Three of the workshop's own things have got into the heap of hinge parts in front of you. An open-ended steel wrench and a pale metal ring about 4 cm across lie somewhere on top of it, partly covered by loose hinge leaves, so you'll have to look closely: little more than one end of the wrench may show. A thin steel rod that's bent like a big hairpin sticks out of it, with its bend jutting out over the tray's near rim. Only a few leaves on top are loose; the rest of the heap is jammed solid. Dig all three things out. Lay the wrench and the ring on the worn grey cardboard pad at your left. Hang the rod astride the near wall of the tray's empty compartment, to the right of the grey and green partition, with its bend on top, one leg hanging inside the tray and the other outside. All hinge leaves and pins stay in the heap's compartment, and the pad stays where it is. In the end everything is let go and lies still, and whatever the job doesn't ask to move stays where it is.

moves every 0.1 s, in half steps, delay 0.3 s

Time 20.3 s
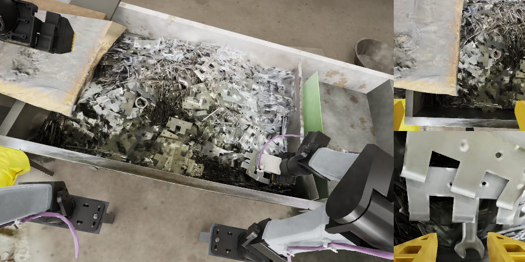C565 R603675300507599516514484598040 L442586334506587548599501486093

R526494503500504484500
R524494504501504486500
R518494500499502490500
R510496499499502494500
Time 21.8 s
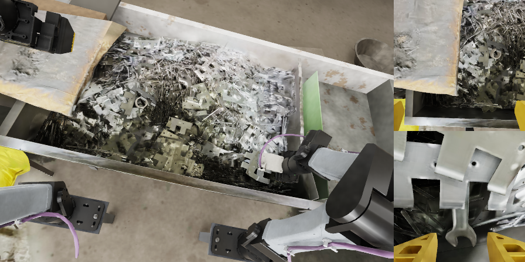C565 R608675302515597517513481597039 L442586334506587548599501486093

R509526507
R509520505
R504516502
R502512500
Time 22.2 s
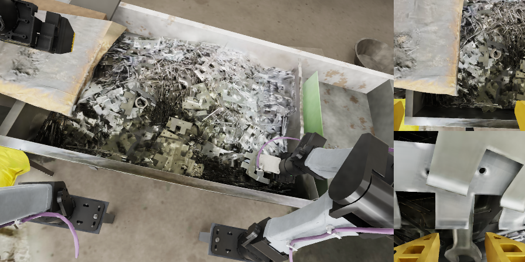C565 R609681303515598516514482597036 L442586334506587548599501486093

R502510498
R500508496
R500508496
R499510494
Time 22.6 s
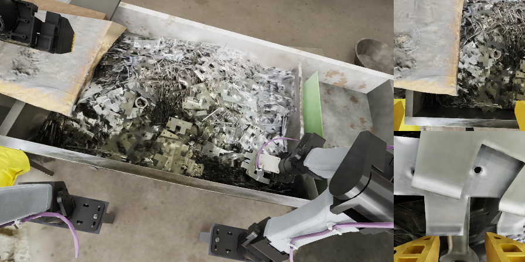C565 R610682304516597518513480597036 L442586334506587548599501486093

R500508496
R498504498
R496502500
R496502500
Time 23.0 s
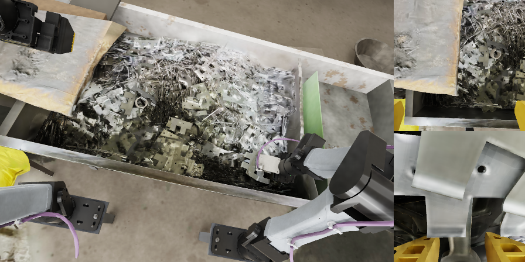C565 R610683303516597517514481597036 L442586334506587548599501486093

R496502500
R496502500
R496502500
R496502500
R496502498
R496502498
hold
R496502500500500502492
R496500500500500500492
R494502497498500500488
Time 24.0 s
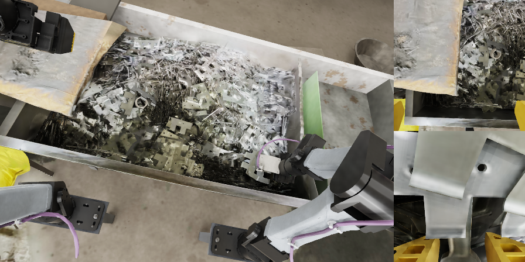C565 R610683303515597518514480597036 L442586334506587548599501486093

R493502493496500500492
R493504491496502500488
R491504487494502501491
R491504487494502501480
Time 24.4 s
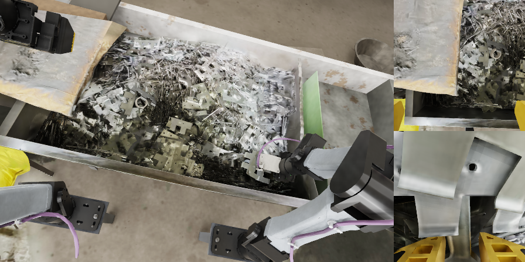C565 R610683305515597520514478597024 L442586334506587548599501486093

R491504487494502501481
R491504487494502501481
R491504487494502501490
R491504487494502503490
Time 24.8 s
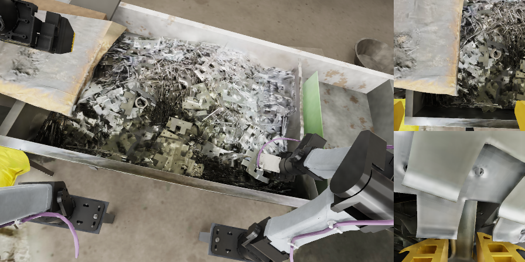C565 R610682305515597521513477596020 L442586334506587548599501486093

R489498487492502497490
R489492487491502493490
R485478487490502483490
R483466488491502475490
R485448491492504465490
R486438501494502460490
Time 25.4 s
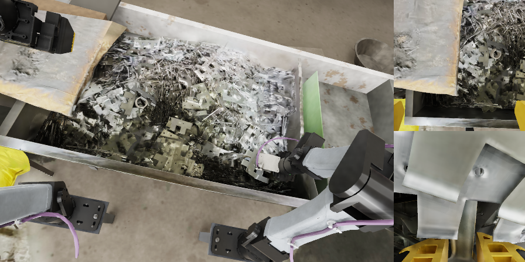C565 R610682305518596519512479597020 L442586334506587548599501486093

R488432505496502456490
R490428505495502454490
R496426504495504452490
R502426504495504450490
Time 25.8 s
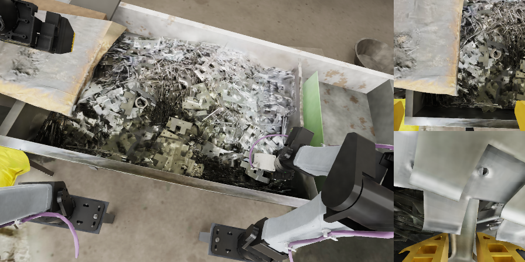C565 R609677304535593514509482598020 L442586334506587548599501486093

R512424503497504448490
R521418506496504444490
R531408505496506442490
R541394508498506442490
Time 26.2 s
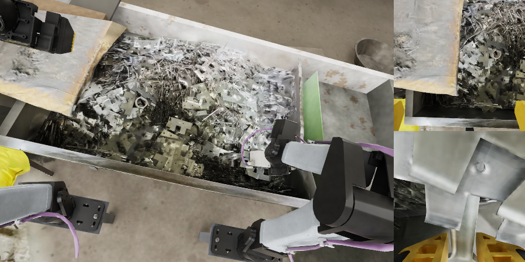C565 R607669305557581511502485599020 L442586334506587548599501486093

R552378515503508445490
R557360524507506449490
R555356529509506455490
R553362523510506459490
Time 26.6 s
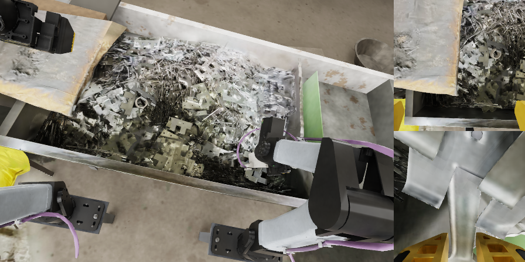C565 R608663304571570506498493600020 L442586334506587548599501486093

R544388516507506465490
R539406508505506471490
R531424507506506475490
R527430507508506479490
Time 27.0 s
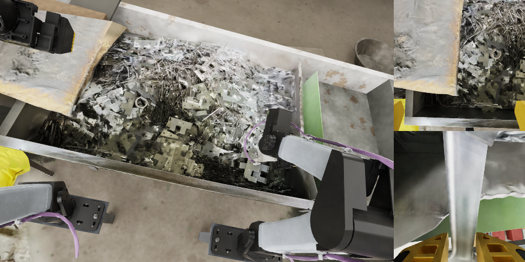C565 R611652307579560508496492600020 L442586334506587548599501486093

R523432510512506479490
R523434510512506481490
R523434510514508480490
R523436510514508480490
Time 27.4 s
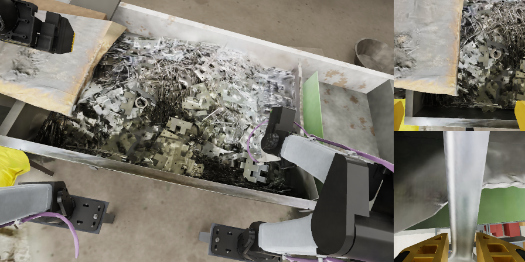C565 R613648307582557507495496600019 L442586334506587548599501486093

R521442510512506483490
R515462505507506487490
R508482501503504492490
R504494500
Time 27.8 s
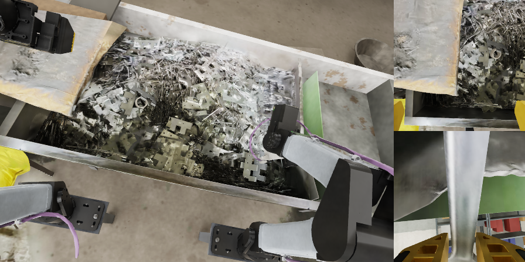C565 R615644308584554508496493600019 L442586334506587548599501486093

hold
hold
hold
R500504502
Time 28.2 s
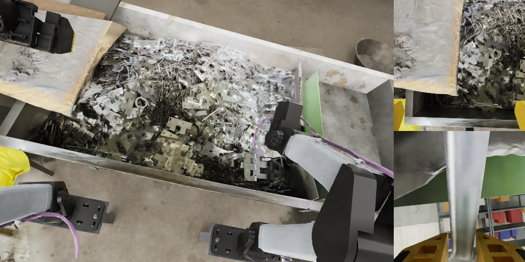C565 R616640308587549507497491600019 L442586334506587548599501486093

R498504502
R498504502
R500504502
R500504502
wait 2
R485508508497496510490
R469512515492494521490
R439522530484488540490
R409536537476484559490
R387554536467480572490
R377566520460480578490
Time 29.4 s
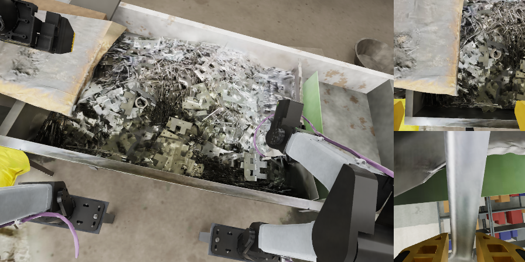C565 R615639310585551507497491600019 L442586334506587548599501486093

R376574509456480577490
R374576503456480577490
R372582503457482571490
R372586503460484566490
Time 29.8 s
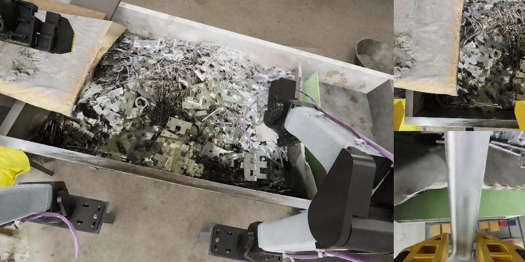C565 R603641322567573511488495599019 L442586334506587548599501486093

R372592503462486562490
R374596503466488558490
R389594497469492549490
R401590492472494543490
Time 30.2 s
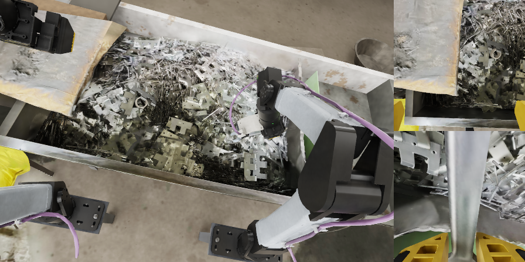C565 R588651329543590506478504598019 L442586334506587548599501486093

R428584483477498532490
R446580483483500526490
R460568484488502519490
R466558485492502517490
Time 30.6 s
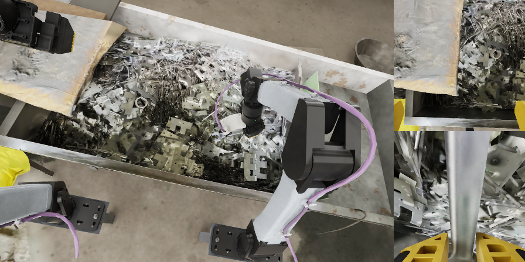C565 R576663332528596499472509596019 L442586334506587548599501486093

R468550483493502515490
R470550481491502515490
R470546481491502515490
R470540481491502515490
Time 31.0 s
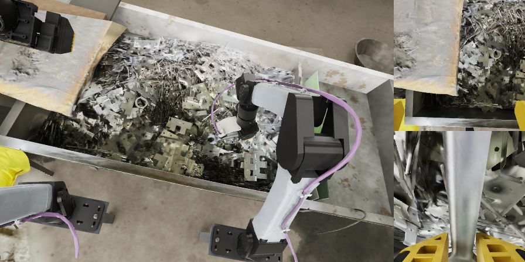C565 R574671332524597495471512595019 L442586334506587548599501486093

R470536481491502515490
R470534481493502515490
R470534481493502515490
R470534481493502515490
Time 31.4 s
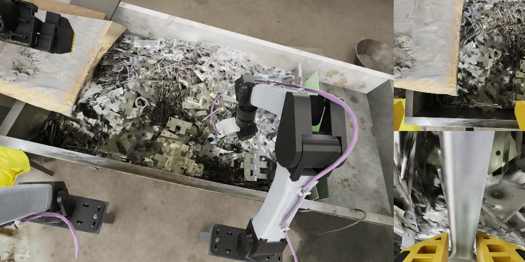C565 R574673332524597495471512595019 L442586334506587548599501486093

R472530481491502515490
R476522484493502511490
R483512488495500507490
R482512486495500507490
R482512486495500507490
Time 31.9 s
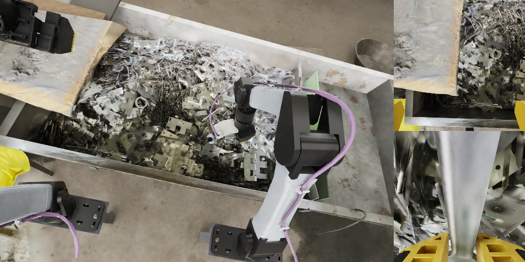C565 R572675331521598494471512595019 L442586334506587548599501486093

R482512484493500507490
R482512484493500507490
R482512486493500507490
R482512486495500507490
R482512486495500507490
R482512486495500507490
R482512484493500507490
R489510489494500505514
R495508494496500504500
R498506496498500502514 L517512512500506500500
R500500500500500500500 L500500500500500500500
R500500500 L500500500
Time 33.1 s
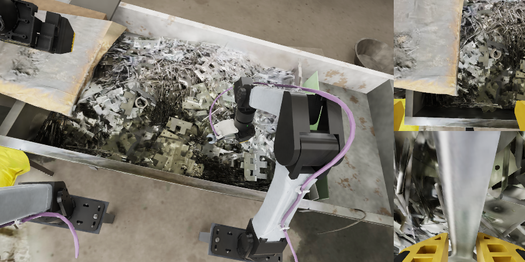C565 R572675331521598493472513595025 L442586334506587548599501486093

L494498501
hold
R500494502 L513512511500504500500
R500486502 L528524523498512500500
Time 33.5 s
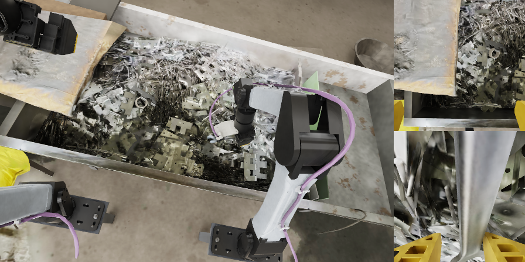C565 R572675330521597491473514595032 L444586334507587548599501484093

R500470502 L561550546498524500489
R500454502 L589570565496534500489
R502418504 L608582575498538502486
R504384502502500500500 L614580577500538502492
R525352489504512500500 L620572570504538502489
R549336469504524498500 L621568564506536499492
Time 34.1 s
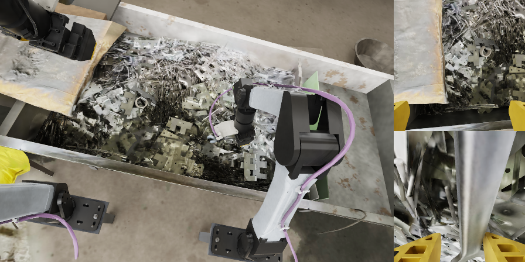C565 R572675330521597491473514595033 L454594338513589543596500471081

R581338442500542496500 L626570554506538499489
R607344421497554494500 L631572545504538502492
R616350412497562494500 L636572534504538502489
R613350406497562494500 L639572526502538500493
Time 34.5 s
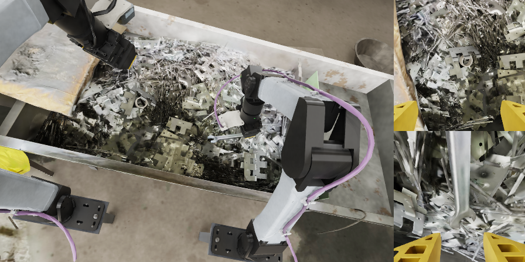C565 R574660332520598497479507597033 L474606346521591537587499451066

R613360402497560494500 L638564516504536500490
R614372398499560494500 L642556510504536500493
R617392388497558494500 L649536503506536497490
R619406385498558496500 L655520498506538497493
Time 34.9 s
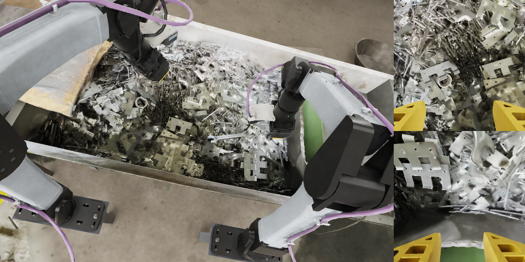C565 R593643325519598495512503599033 L495619349527592529575499434053

R606418395498550496500 L651518487506536497492
R591426404500542496500 L646526475504536498495
R559436424498528496500 L637544462500534500500
R536444438498518496500 L632556458500534502500
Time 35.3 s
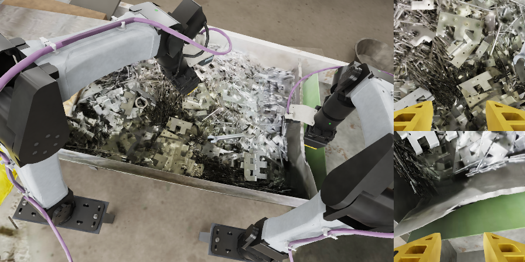C565 R614632313517598491544500590033 L518627347531592523561499421041

R511452455496508496500 L626570453500532502500
R500456462496504498500 L622580449500532500500
R495458466 L612588450500528500500
R497458466 L604592455502526498500
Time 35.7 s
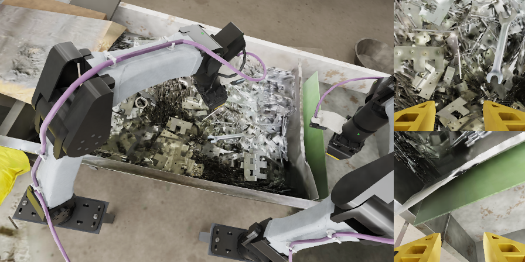C565 R625628306517598490558498581033 L538633341534593517547500412037

R497458466 L582592472502520496500
R497458466 L561592486502514496500
R495460470 L540574502503508494500
R492470477 L527558505501504494500
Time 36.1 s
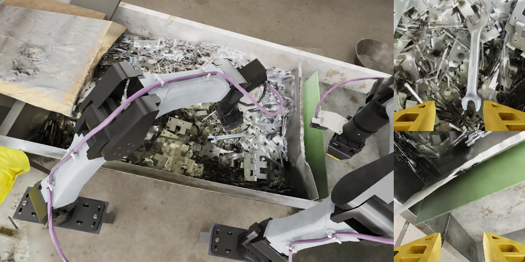C565 R626628306517598490559498581033 L556649330533594510532499405037

R492484483494498501500 L517538504
R497498488494498501500 L510532499
R501504494494498501500 L504532496
R504504498 L499534492
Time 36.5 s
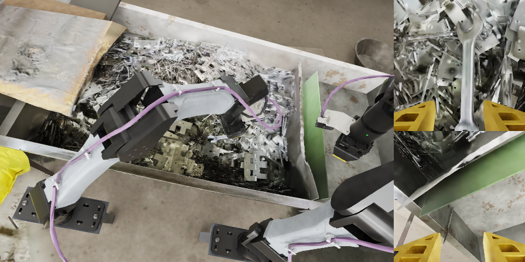C565 R625623303517598491560497580033 L561658330535593511529500404037

R504504500 L497534492496504504500
R504504502 L497534492496504504500
R504504502 L497530492496504504500
R502504502 L497520492
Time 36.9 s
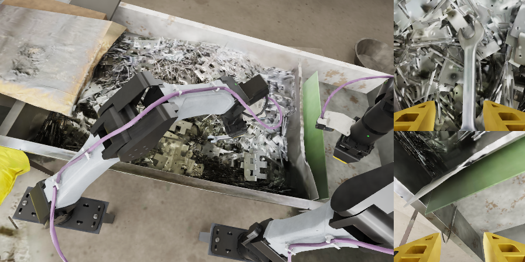C565 R625622302517598489560499580033 L562658331537592512529501404037

R502504504 L501504494
R502504502 L504496496
R502504502 L504494500
R500506502 L504494498
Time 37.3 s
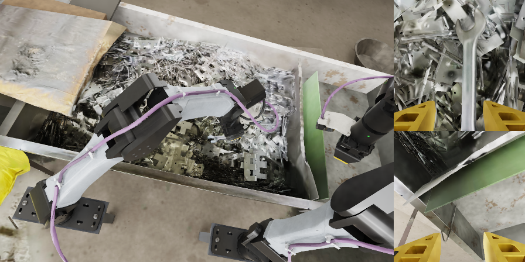C565 R625622301517598488559499580033 L561663330535593510528500404037

R500506502 L502494500
R500506502 L502496500
R500506502 L502496500
R500504502 L502494500
L502496500
L500496500
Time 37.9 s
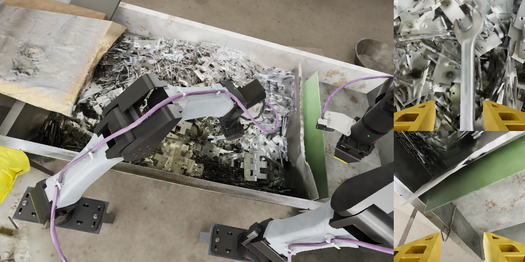C565 R625622302517598488559499581033 L562663330535593509527500404037

L500496502
L500496502
L502502502494498497500
L504508502485498495500
L508520501471498493500
L512534501459496492500
L502542502453494495495
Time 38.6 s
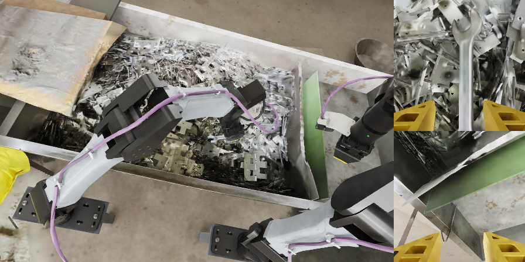C565 R625623302517598488559500581033 L562663329536593508526498404037

L492546497453492497495
L489540489464494500500
L493530487476496500500
L495526486484496502500
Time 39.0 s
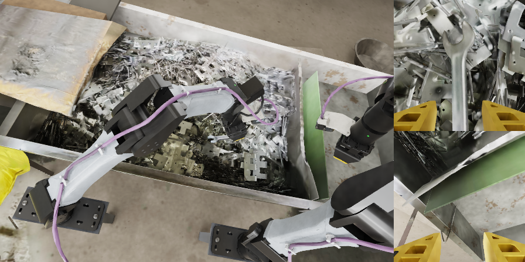C565 R625623302517598488559500581033 L566667329541591495525483405034

L495524492488496501500
L495526494490496503500
L495530494492496503500
L494526497494496503500
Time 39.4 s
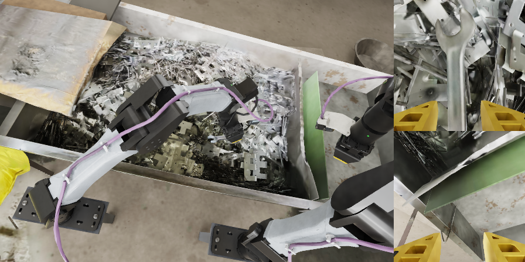C565 R625623302517598488559500581033 L565671328542590486525474407033

L494520501494494503500
L492520501494494503500
L490520499494494505500
L490520499494496505500
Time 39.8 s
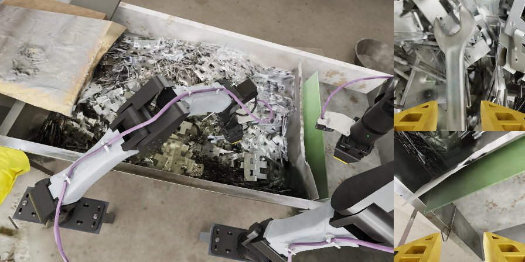C565 R625623302517598488559500581033 L565672328542589485525473407033

L488520497492496505500
L490520497494496505500
L491516495494498503500
L494510497
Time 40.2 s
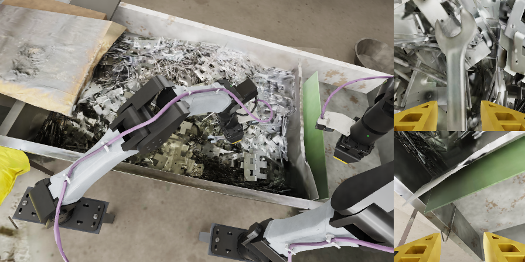C565 R625623302517598488559500581033 L566672328543589485526472407033

hold
hold
L500498504
hold
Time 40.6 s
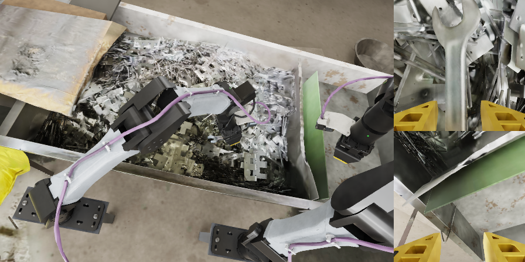C565 R625623302517598488559500581033 L565674327541590483527471408033

L500498504
L500498504
hold
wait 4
L500498502502500500494
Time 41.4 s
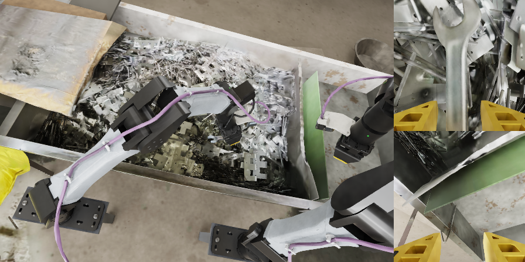C565 R625623302517598488559499581033 L565674327541589483527470409033

L500498502500500500494
L500498502500500500491
L500498502500500500494
L500498504500500500489
L500498504502500500492
L502498502502500500482
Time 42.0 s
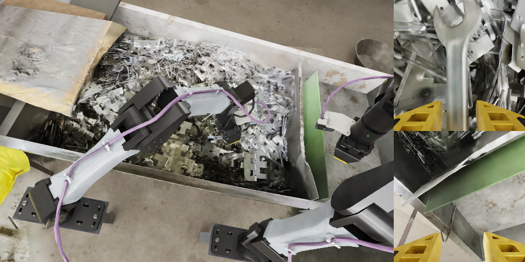C565 R625623302517598488559499581033 L564675327541589483527470409023

L502498502502500500482
L500498502502500500483
hold
hold
